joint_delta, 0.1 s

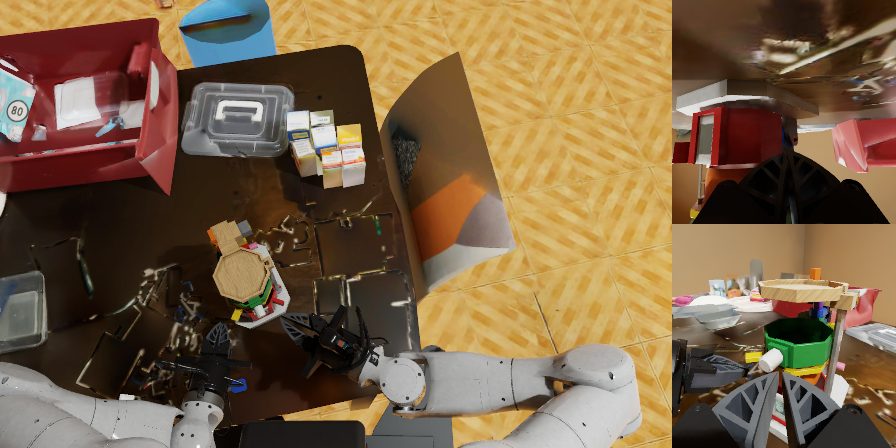R joints -38 -38 -23 -121 41 -17 -26, 291 69 150, 49 86 -18, 87 -49 2, 4. L joints 35 -29 49 -124 139 38 -83, 298 218 72, 92 -4 -39, 5 100 4, 2. Camera 69 -40 1194, 38 2 -92, 1 -100 -1

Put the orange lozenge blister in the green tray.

R500500500500500500500499 L491563500498476474574501
